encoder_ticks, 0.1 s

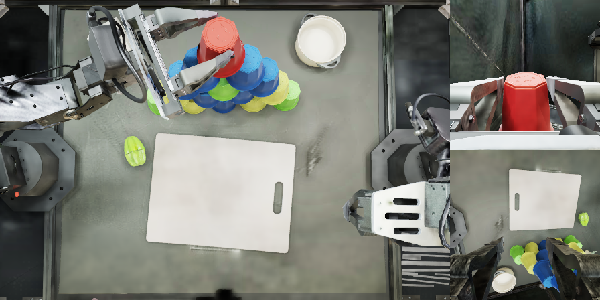R joints 14 -17 -14 -3 108 107, -55 -195 395, -2 24 -97, 5 97 24, 54. L joints 18 -16 26 -5 -16 8, 177 9 415, 36 -93 11, -93 -36 -1, 48. Camera 2 1 850, 5 -1 -100, 0 -100 1
2204,1857,1891,2009,3274,3263,54,2255,1871,2343,1994,1866,2135,48

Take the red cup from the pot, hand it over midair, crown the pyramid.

2204,1857,1891,2009,3274,3263,54,2254,1876,2342,1988,1866,2142,36
